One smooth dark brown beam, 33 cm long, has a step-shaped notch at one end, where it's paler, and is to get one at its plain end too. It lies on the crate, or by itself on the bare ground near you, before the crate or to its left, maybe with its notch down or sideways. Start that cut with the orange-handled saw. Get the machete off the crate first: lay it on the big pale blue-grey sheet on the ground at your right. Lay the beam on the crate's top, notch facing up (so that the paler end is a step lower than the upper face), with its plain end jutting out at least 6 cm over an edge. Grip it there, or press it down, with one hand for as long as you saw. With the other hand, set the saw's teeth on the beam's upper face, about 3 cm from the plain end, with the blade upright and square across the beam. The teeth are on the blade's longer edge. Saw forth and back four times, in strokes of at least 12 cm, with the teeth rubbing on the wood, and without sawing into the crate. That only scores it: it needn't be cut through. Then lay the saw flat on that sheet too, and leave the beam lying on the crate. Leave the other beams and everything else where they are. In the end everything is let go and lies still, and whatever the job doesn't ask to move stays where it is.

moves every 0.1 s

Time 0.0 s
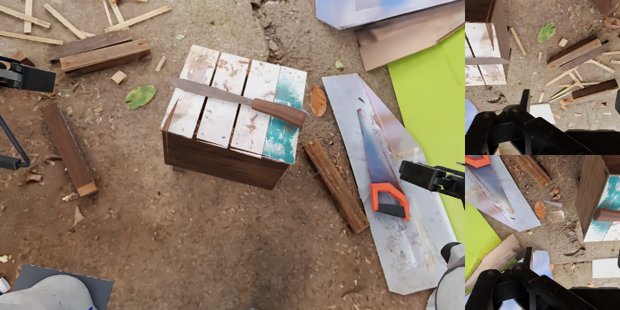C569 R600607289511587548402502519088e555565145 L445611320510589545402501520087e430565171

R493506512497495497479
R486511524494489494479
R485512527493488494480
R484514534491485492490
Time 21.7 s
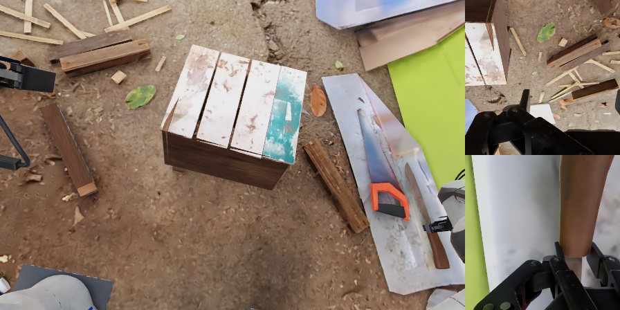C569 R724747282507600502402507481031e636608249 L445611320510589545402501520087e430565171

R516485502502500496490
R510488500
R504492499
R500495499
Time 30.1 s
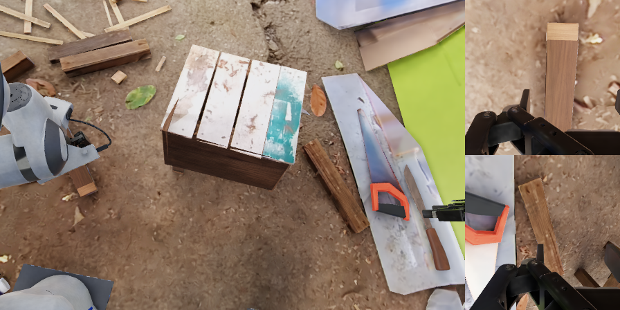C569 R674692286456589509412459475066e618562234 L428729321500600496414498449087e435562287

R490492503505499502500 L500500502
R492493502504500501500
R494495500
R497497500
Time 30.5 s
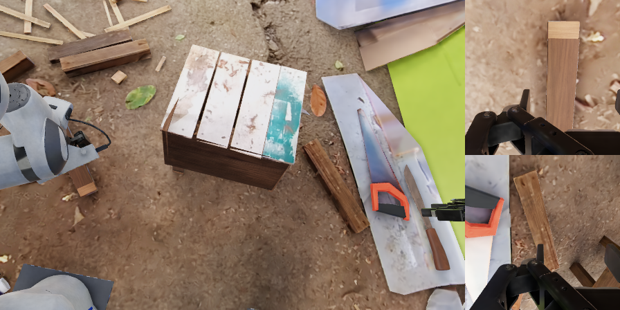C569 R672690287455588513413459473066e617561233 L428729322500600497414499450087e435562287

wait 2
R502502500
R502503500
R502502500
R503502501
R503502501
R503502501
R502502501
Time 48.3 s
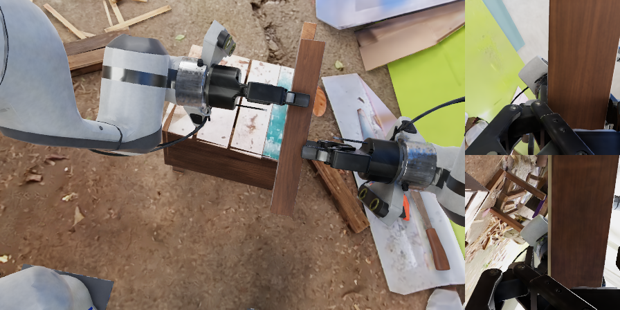C569 R552626303404520518474416453085e569539211 L557615321596480480472416453054e440546266

R488502497
R491502497
R494501496
R496501496
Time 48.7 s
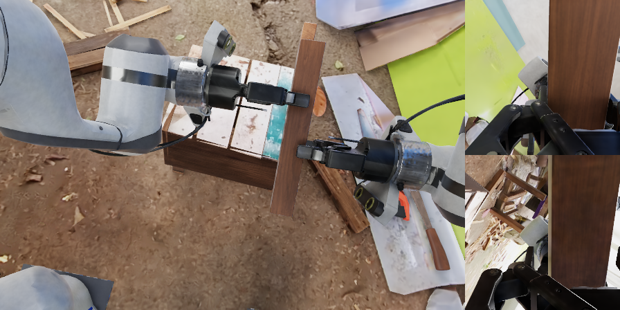C569 R550626304404520518474416453085e568539211 L557615321596480480473416453054e440546266

R496500496
R496500496
R496500496
R497499497
R499499498
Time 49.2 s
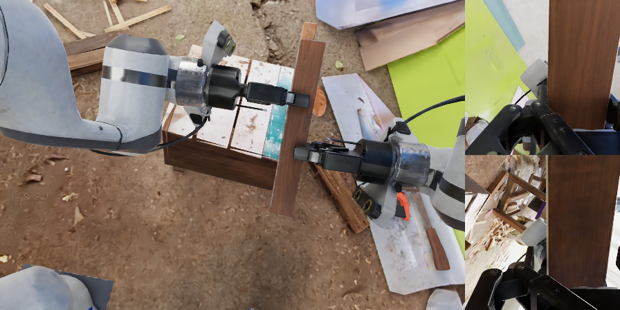C569 R549626303404522519472416454085e567538209 L557615321596480480473416453054e440546266

hold
hold
hold
hold
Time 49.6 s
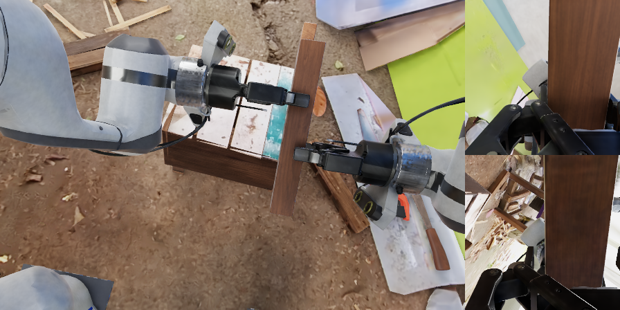C569 R549626302404522520471416454085e566538208 L557615321596480480473416453054e440546266

hold
hold
hold
hold
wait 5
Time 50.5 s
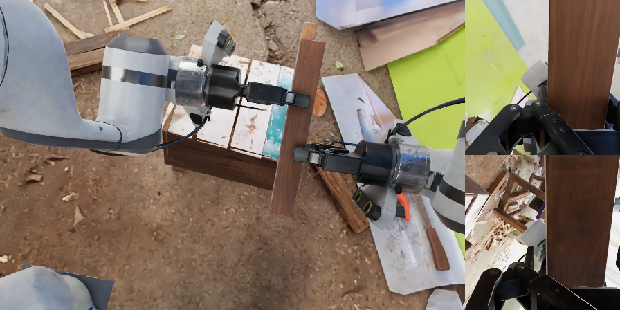C569 R549627302404522519472416454085e566538208 L557615321596480480473416453054e440546266

hold
hold
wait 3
R500500500500500500460
R500500500500500500460
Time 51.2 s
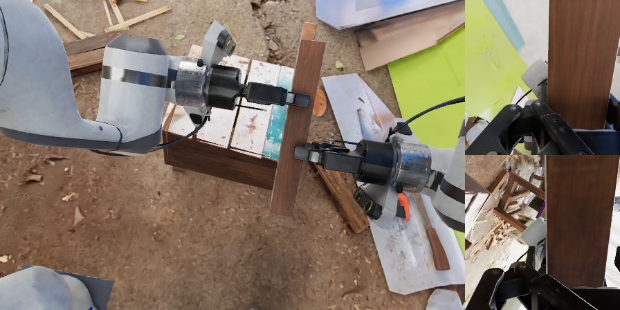C569 R549626303404522519472416454078e566538209 L557615321596480480473416453054e440546266

R500500500500500500460
R500500500500500500460
R500500500500500500460
R499499499500499500460
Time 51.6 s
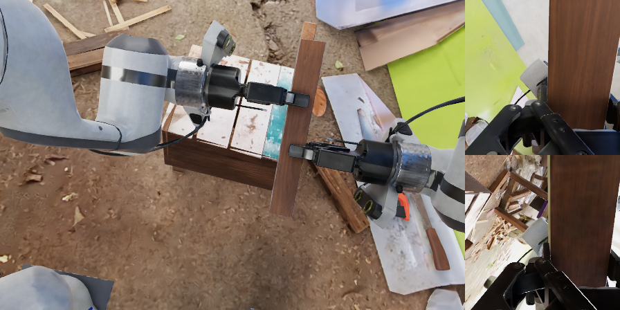C569 R549627303404522520471416454055e566538209 L557615321596479480472416453054e440546266

R499499499500499500460
R499499499500499500460
R499499499
R499499499
R499499499
R499499499
R499499499
R499499499
R499499499
R499499499
R499499499
R499499499
R499499498
R499499498
R499499498
R499499498
R499499498
R499499498
R499499498
R499499499
R499499499 L501501500500500501530
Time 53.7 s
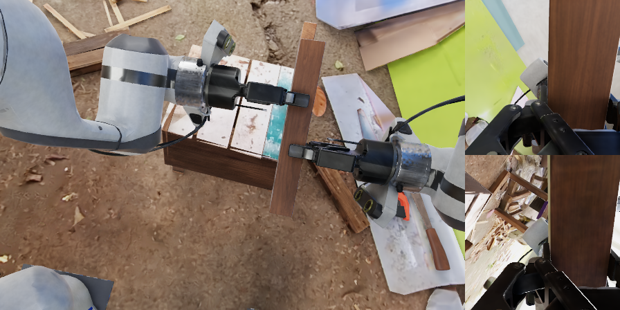C569 R549627303404522519471416454055e567538209 L557615321596479480472416453054e440546266

R499499499 L501501500500500501530
R499499499 L501501500500500501530
L500501501500500501523
R505501503 L499501502500500500515
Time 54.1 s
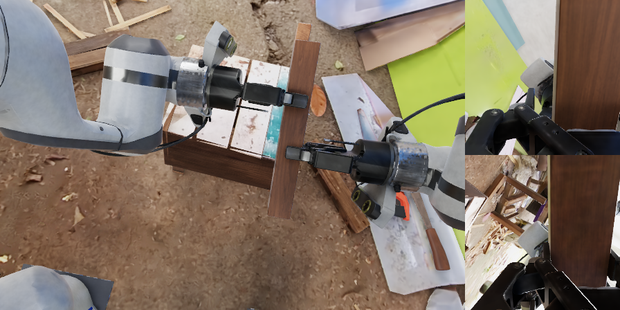C569 R548626302404521517473415454055e566538209 L558615320596480480472416453081e440546266

R506501503 L499500502500500500506
R506501503 L484503505
R505501503 L470506508
R505501503 L457508509
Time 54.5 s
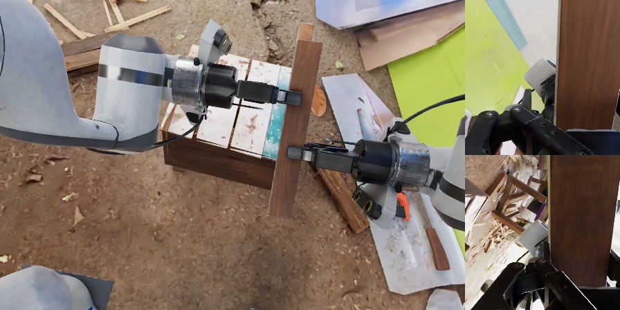C569 R549626302404522518472416454055e567538209 L554617323596481480474416452084e439546266

R503500502 L460505505
L457506503
L456506501500502500500
L452507501
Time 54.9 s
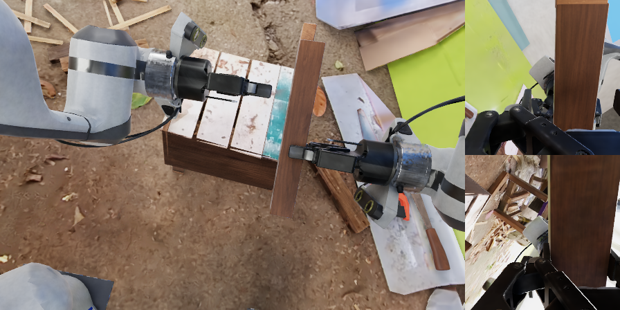C569 R549626302404522519472416454055e567538209 L542619326596482481474416452084e436547266

L460505499
R499490501502499496490 L459504501503504503500
R499480501504498491490 L459505502505506505500
R499472501506497486490 L454504505508507507500
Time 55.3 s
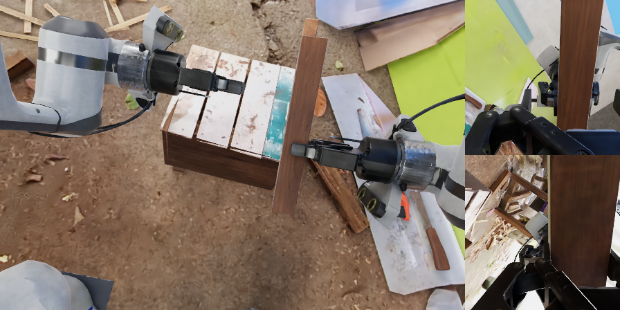C569 R550624303405524519469418452055e565538207 L531623329597486478477417449084e433547266

R498476499504497487490 L464500504506506505500
R502476506504496483490 L464500507509507508500
R506476515504495480490 L464502507512510512500
R513481527505493477490 L466504509515512515500
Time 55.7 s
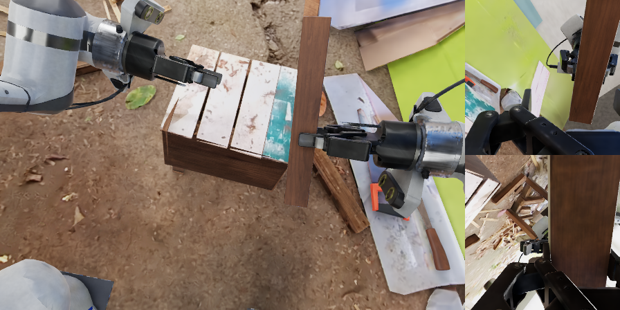C569 R552616306409538518458428445055e559539201 L520625333596498471481422441084e431547266

R517484536505492475490 L469504512517512516500
R513491529503494482490 L479502508512509512500
R515497533502493483490 L484504507512508513500
R518502537502492482490 L487508507513509514500
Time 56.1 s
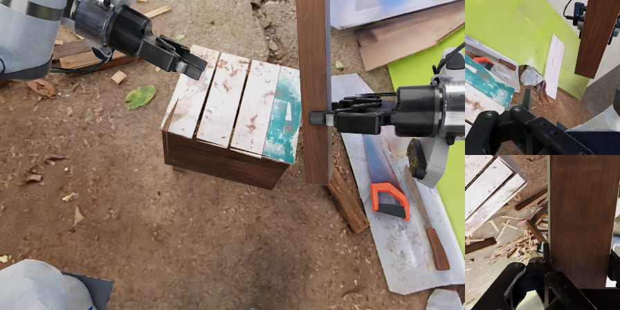C569 R556611314419556516447442438055e558539201 L514626336592515464485429431084e431547265

R516505532501493486490 L490508505510507512500
R517506538502492485490 L491509507512508513500
R519508542502491483490 L490511508514509515500
R515508535501492487490 L491510506511507512500
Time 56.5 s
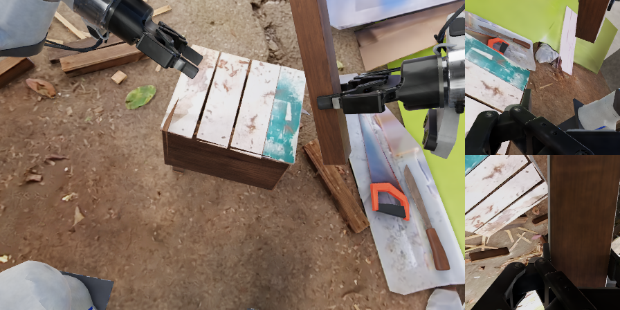C569 R561612322429569513443454432055e562539207 L512628339586531460488437423084e433546265

R515512537501491485490 L491509508512508513500
R517518540502490483490 L490511509514508514500
R513517533501492487490 L491510506511507511500
R511523533501490486490 L491510507513508512500
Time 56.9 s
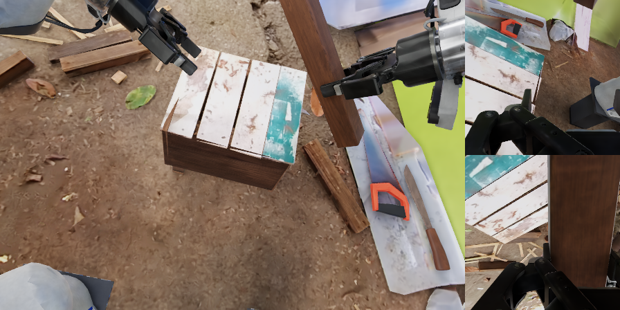C569 R566616330440579509442465427055e567539214 L511630343579546460490445417084e435546264

R512530532501489484490 L490512508515509514500
R510526526501491487490 L491510506512507511500
R507532524501490486490 L491510507513508512500
R507537523501488484490 L490512508515510514500
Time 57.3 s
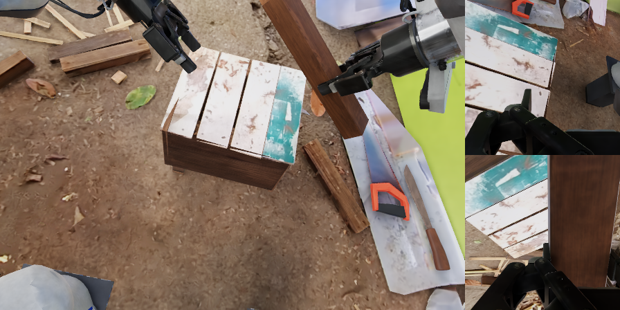C569 R570624336452588505444474421055e570540219 L510632346570560462490455411084e437545263

R506530519501490487490 L490511506512508511500
R503535517501489486490 L491511507513509512500
R503540516501487484490 L489513508515510514500
R503532513501490487490 L489511506512508511500
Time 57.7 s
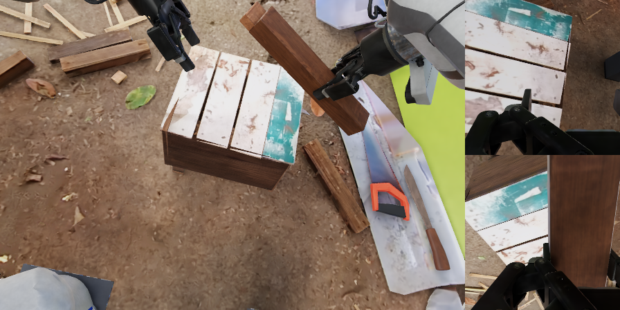C569 R572634339466594501450483415055e572541224 L509634349559573466489466407084e439545262

R500537511500489486490 L490511507513509512500
R500543508499488484490 L488512509515510514500
R500535506499490486490 L488511506512509511500
R497541505499489485490 L489511507513509512500
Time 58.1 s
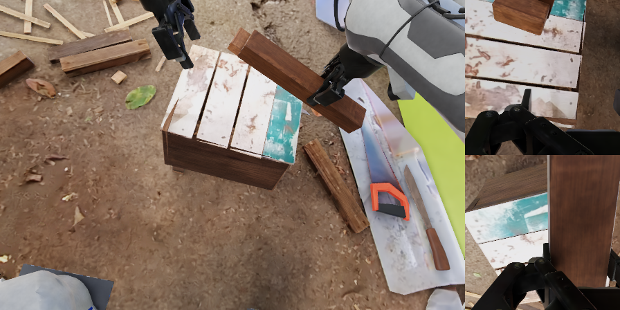C569 R573643341481598497457489410055e574542228 L508636352548584473485477404084e442544261

R498545504498488484490 L488513508514510514500
R498536503499490487490 L488512506511509512500
R496540502498489486490 L488513505512509513500
R497540502498488485490 L487513506513509513500
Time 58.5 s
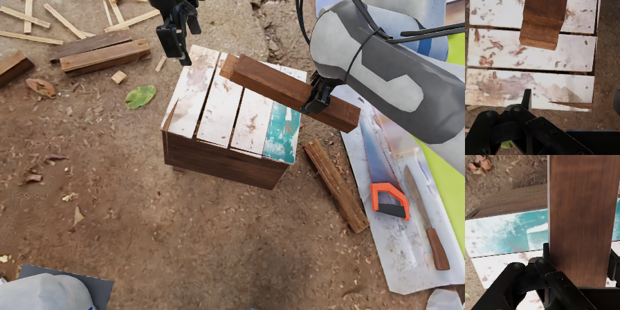C569 R573653341496600494465493407055e575544233 L507637356536591482480488403084e444544259

R498536502498490487490 L487513505511508512500
R495535502499492491490 L489512500507505509500
R496532503499494494490 L489511496503503506500
R497529503500496496490 L489510495501502504500
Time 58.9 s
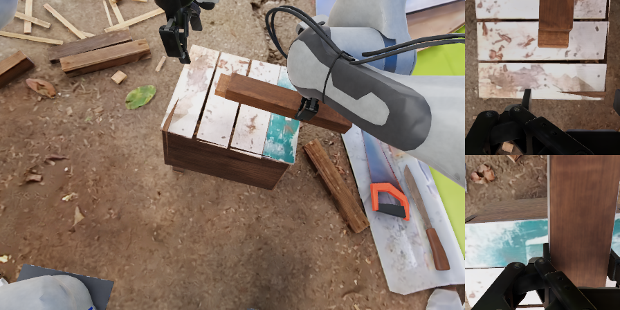C569 R573662341505599491471493404055e576546238 L507638357529595487476495403084e445543258

R497525502500497497490 L489510495500501503500
R497522501500497497490 L489510495
R497519501500497497490 L489510495
R497518501500497497490 L491508496
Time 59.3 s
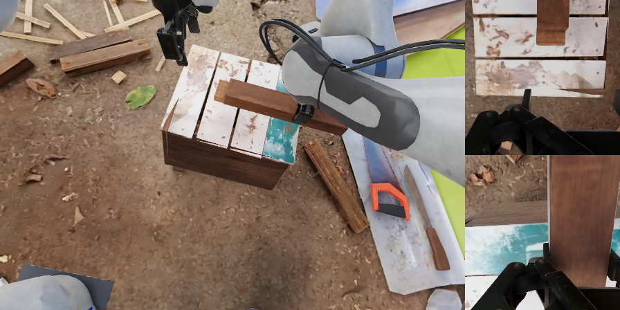C569 R574666341507599491472493404055e577547240 L506639357528595487476494403084e445543258

R496517501500497497490 L493505497
R496517501501497497490 L496502499
R496516501501497498490 L498500500
R496513500501497498490 L500499500
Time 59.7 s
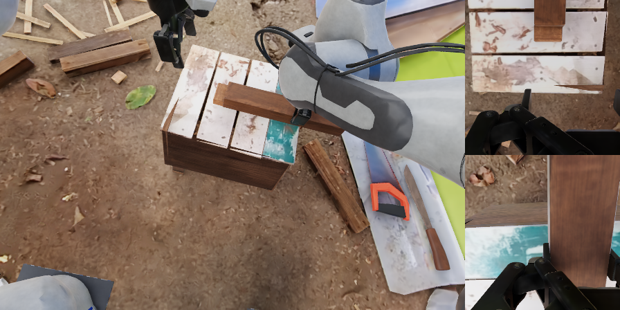C569 R574669341509599491473493404055e578548242 L504641356527596487475494403084e446543257

R496510499
R496508499
R496507500
R496507500
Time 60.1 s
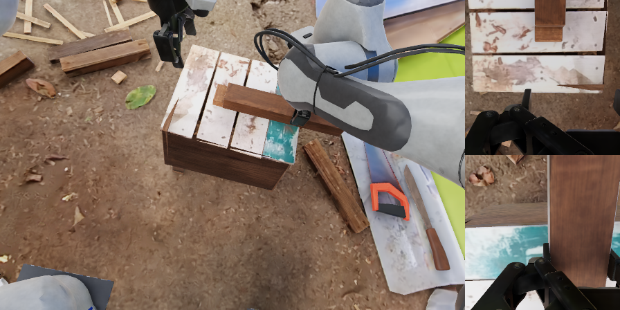C569 R574670342509599491474494404055e578548242 L504641356527596487475494403084e446543257

R496507500
R496507499
R498505499
R500503499
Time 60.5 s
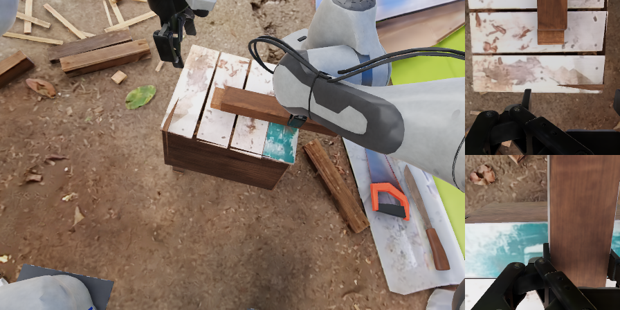C569 R572671341510599492475494403055e577549243 L504641356527596487475494403084e446543257

hold
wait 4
R500502500
R500505500
R499507500
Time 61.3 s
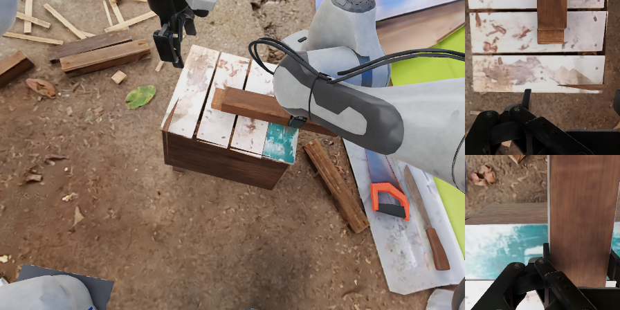C569 R573672341510599492475495403055e577549243 L504641356527596487475494403084e446543257

R499510500
R499511500
R500512500
R500511500
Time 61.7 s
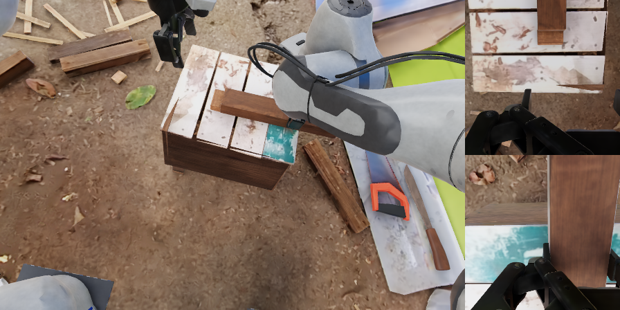C569 R573674341510599492475495403055e578549244 L504641356527596487475494403084e446543257

R500512500
R499515500
R500500500
hold
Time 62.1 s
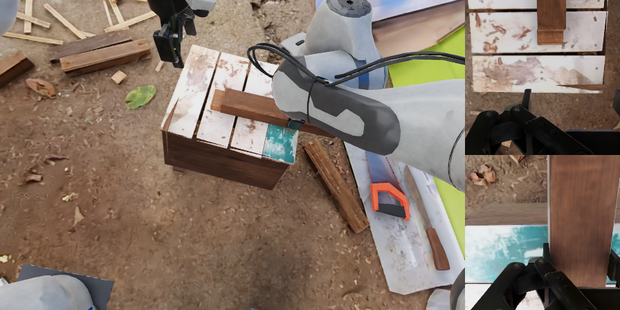C569 R573674341511599492476495403055e578549244 L504641356527596487475494403084e446543257

hold
hold
R500500500500500500521
R500500500500500500521
R500500500500500500521
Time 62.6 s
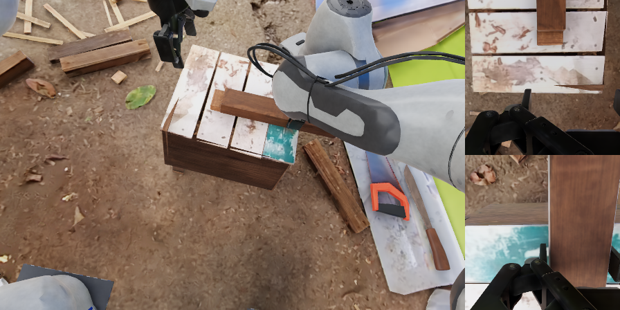C569 R573674342511599492476495403065e578549244 L504641356527596487475494403084e446543257

R500500499500500500514
R499500499500500500506
hold
R500486499
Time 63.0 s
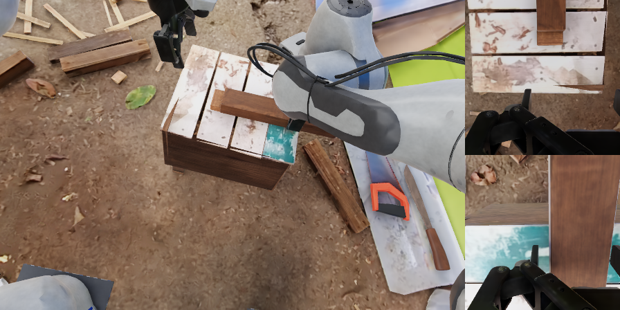C569 R573674342511599492476495403076e578549243 L504641356527596487475494403084e446543257

R500471500
R501457499
R500461497
R510465491
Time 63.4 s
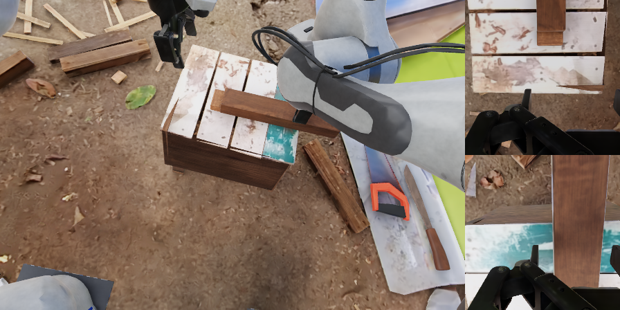C569 R574664343512599494474498403076e576547239 L504641356527595487475494403084e446543257

R521472486497498501500
R532475482497498501500
R528483484497498501500
R531488481497498501500 L513503498
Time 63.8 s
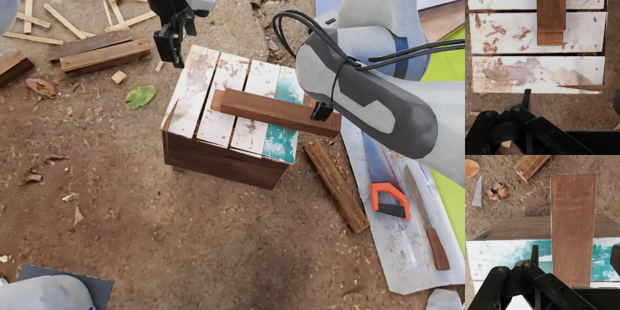C569 R582656341514599494474498403076e575544234 L504641356527595487475494403084e446543257

R533492477497498501500 L526508496
R538493474497498501500 L538512494
R532495476497498502500 L534511496
R533496475498498502500 L534513497
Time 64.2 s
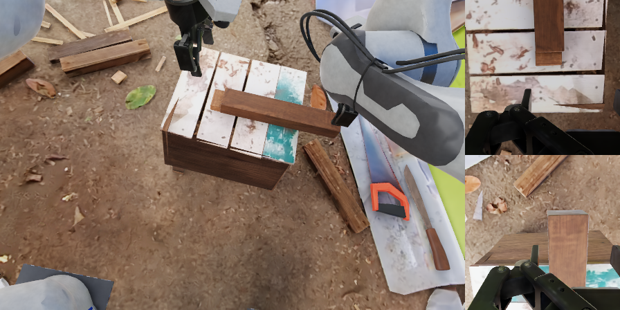C569 R594654337515599494474498403076e575543231 L514643353528595486473494404084e447544259

R534497475498498501500 L533514499501497502500
R538497474 L536515499502497502500
R530499478 L530513500502497502500
R531500478 L531514500501498502500
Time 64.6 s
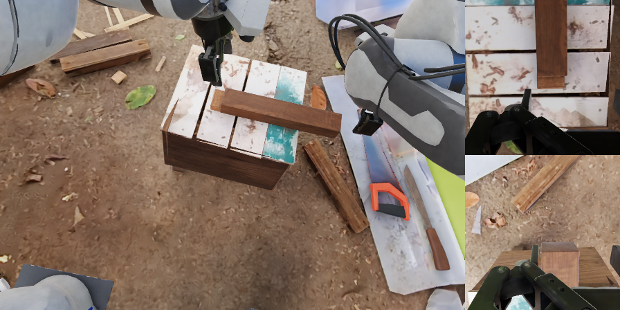C569 R605652332516598492474497403076e575542228 L525646351528595486474494404084e448545262

R533501478 L532516500501498502500
R537501477499498501500 L536518500501498502500
R530502481 L530516501501498502500
R532502481 L531518500502498502500
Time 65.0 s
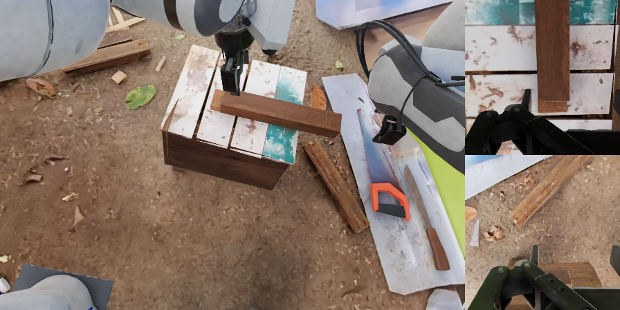C569 R616651327516598492474496404076e576541225 L535650349528595486474494404084e450548267

R534503481 L531520501502497502500
R539503479 L533523500502497502500
R532503482 L527520501502498502500
R533504482500497500500 L525525502
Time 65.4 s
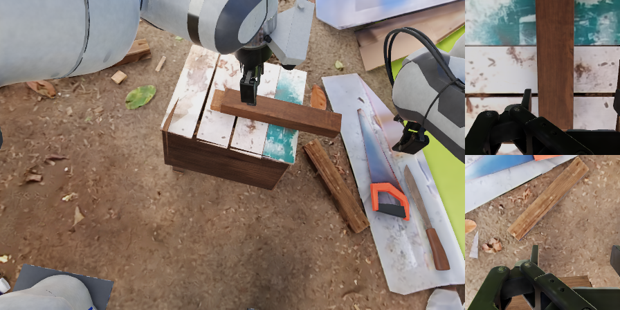C569 R628651322516598491473496404076e577541224 L545656346528595487475494403084e452551272

R534505482 L524529503502498501500
R539506480 L525534502502497501500
R533506482 L520530502501497501500
R535507481500497499500 L517534502501498502500
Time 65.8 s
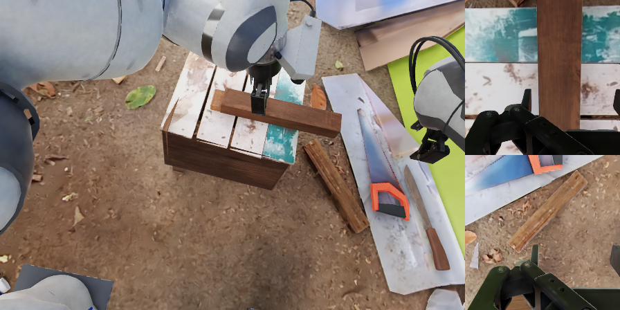C569 R638651318516598492473497404076e579541223 L552664345528595487476494403084e455554277

R537509482500497499500 L513537503502498502500
R541511481499497499500 L512542503502498502500
R534511483499497499500 L510536503502498502500
R535515484499497499500 L506524504
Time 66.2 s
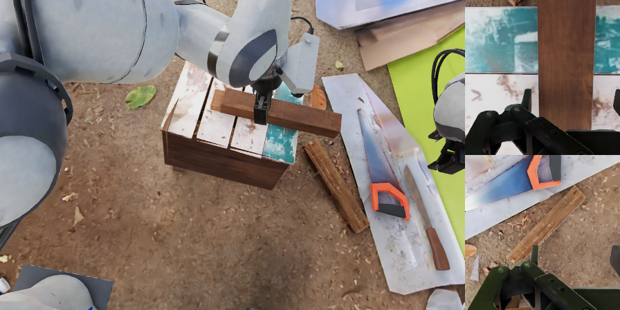C569 R649652313518598493473498404076e581541223 L556674344528595487476493403084e458559282

R537519485499497499500 L503512505
R541522484499497499500 L500503507503499501500
R535520487499497500500 L499500507503499502500
R535523487498496500500 L498501506503499502500
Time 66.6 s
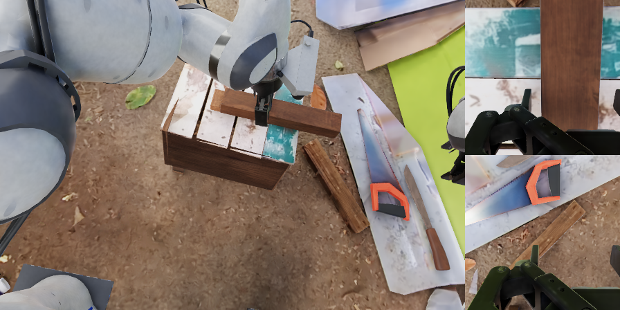C569 R660655308519598493473498404076e585542224 L556676344528595487476494403084e459560283

R536526488498496500500 L497502505503499502500
R540528488499496500500 L498502503
R534525491499497500500 L499501501
R534529492499497500500
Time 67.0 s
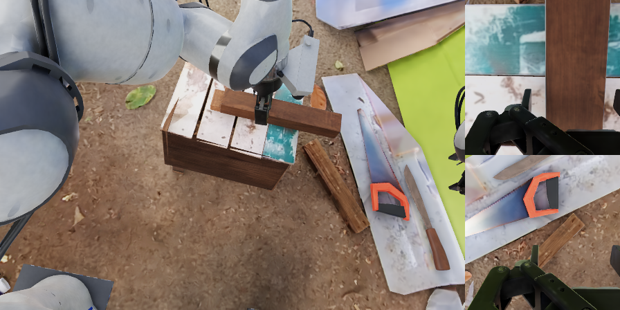C569 R669661304520598493473499404076e589544226 L556676345527596489477495403084e459560283

R533533493499497499500
R535538492499497499500
R529534494498497500500 L498500499
R527538495498497500500 L498500499
